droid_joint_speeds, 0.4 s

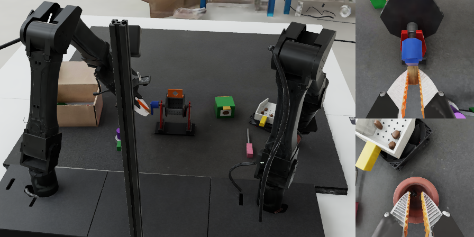R joints -21 91 34 -11 -14 -31, 290 -372 37, 44 7 -89, 14 -99 0, 20. L joints -16 110 61 -24 39 67, 329 72 71, 1 -67 -74, -100 -1 -1, 15. Camera -727 -118 813, 81 7 -59, 8 -100 0

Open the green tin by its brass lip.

[0.27, -0.47, 0.01, -0.09, -0.02, 0.33, 0.51, 0.00, 0.00, 0.00, 0.00, 0.00, 0.00, 1.00]
